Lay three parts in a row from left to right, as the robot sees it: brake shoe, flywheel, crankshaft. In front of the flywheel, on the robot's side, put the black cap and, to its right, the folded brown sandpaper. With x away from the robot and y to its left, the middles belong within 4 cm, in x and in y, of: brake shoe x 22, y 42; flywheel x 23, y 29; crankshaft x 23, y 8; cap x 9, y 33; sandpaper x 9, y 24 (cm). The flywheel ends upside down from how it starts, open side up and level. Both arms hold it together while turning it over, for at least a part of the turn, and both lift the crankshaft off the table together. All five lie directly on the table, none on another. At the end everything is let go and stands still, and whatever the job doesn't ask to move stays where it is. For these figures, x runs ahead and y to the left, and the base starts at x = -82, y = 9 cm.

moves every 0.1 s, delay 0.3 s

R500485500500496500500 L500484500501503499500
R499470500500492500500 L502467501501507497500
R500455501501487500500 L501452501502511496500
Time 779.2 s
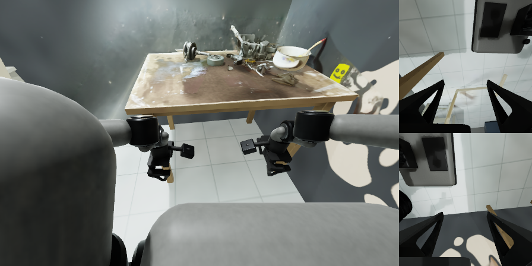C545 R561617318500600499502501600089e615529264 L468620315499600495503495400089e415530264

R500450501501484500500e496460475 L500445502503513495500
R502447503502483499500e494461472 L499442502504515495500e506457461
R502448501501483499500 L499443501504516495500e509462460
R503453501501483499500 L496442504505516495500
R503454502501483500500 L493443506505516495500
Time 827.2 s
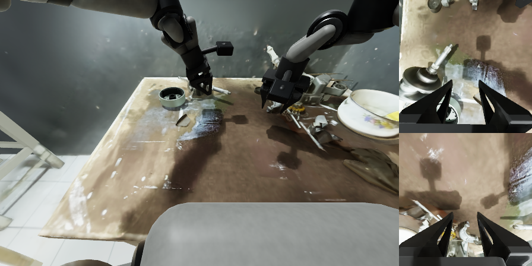C545 R554564334498600499415499553048e601496260 L508560361542589515510511401054e447491278

R526495496 L531507498499492494500e503511515
R520496497 L524507496499495496500e501510512
R521496497 L523510494498495497500
R523496495 L527509497498492496500
R527496496 L535510495498493495500
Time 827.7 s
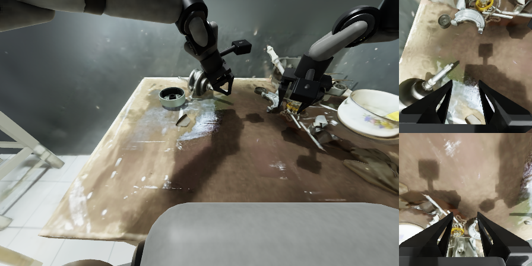C545 R565562332498600500415499553048e604497255 L523561360549585521525510404054e450494284

R527496496 L534510496498494495500
R523496496e499497491 L529511496498494496500
R521496496e498497492 L527510497499494496500
R517494497 L526509498499494497500
R514492499 L526508499499495497500
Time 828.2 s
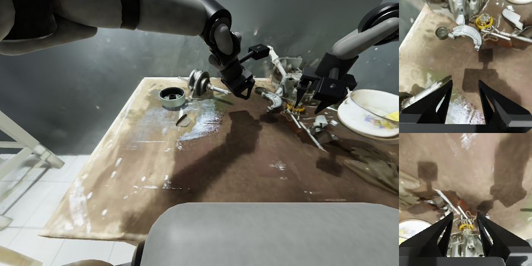C545 R576561330499600499415499553048e605497250 L538565359553581526537506407054e455498290

R514493499 L524508499499496497500e510514513
R514494499 L522508499499497496500e510514512
R511495499 L519509499498497497500
R510496499 L518509500499497498500
R509496499 L517509500
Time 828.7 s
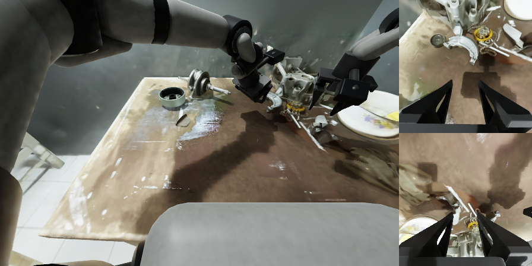C545 R584561328499600499415500553048e605497248 L551568358555578531546503411054e461503296

R508496500 L516509500
R506496500 L509505501
R505496500 L508505501
R504497500 L508505502e510499500
R504496500 L507505501e510497499
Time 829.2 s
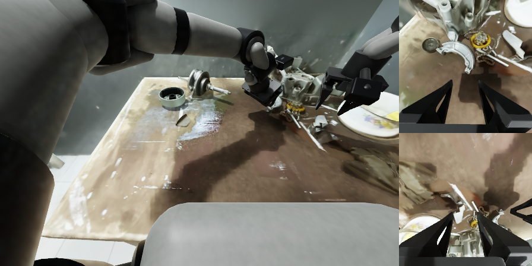C545 R588560328499600499415499553048e606497247 L559571358555577532548502412054e467506299

R503497500 L505505500
R502497501 L504504501
R501497501e495495499 L504505500
R501496501e495495499 L503505499
R498496501 L502505500
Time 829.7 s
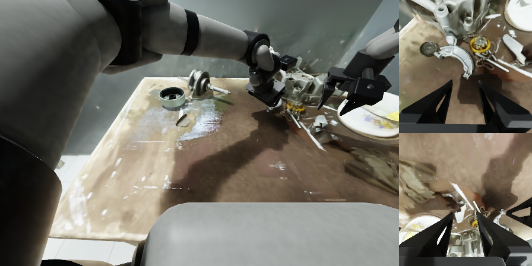C545 R589560327499600499415499553048e606497247 L563572359556576533549501413054e471507300

R496497501 L502506501e506498498
R498500499 L501507501e507497498
L501504500
L502501500
L502501500
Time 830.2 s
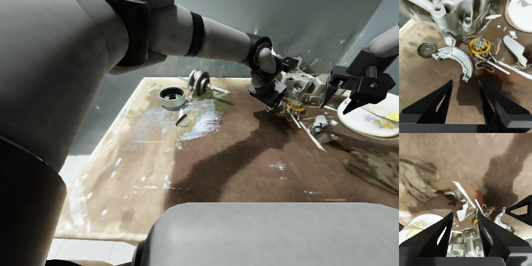C545 R590559328500600500416500554048e605497246 L564574359556576533549501413054e473507300

hold
hold
L500502499
hold
hold
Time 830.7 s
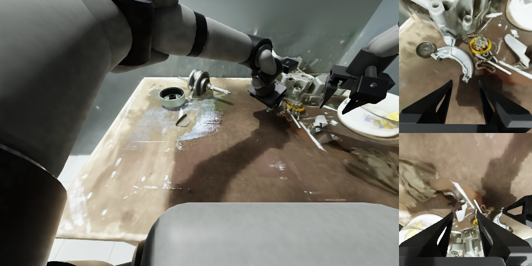C545 R590559328499600500415500553048e605496246 L565574360555577533549501413054e474506300

hold
L503505503500502500500
L507509506500504500500
L509512507500504500500
L510514505500505500500
L509514504500504500500
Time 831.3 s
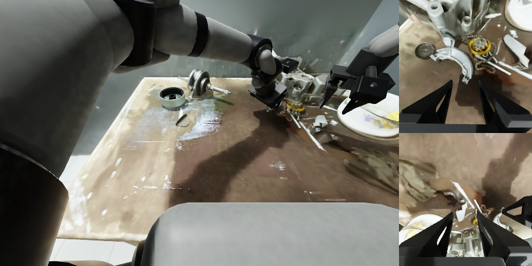C545 R590559328499600500415500553048e605496246 L566575361556576531547501412054e475507300

L508514503
L507512502
L506511501
L504509500
L502508501
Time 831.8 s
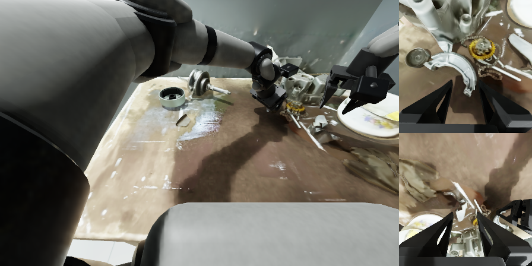C545 R590559328499600500415500553048e605496246 L570580364558576529543501410054e480511302

L501506500
L501505500
L500504500500500501460
L499503500500500501460
L499503499500500501460
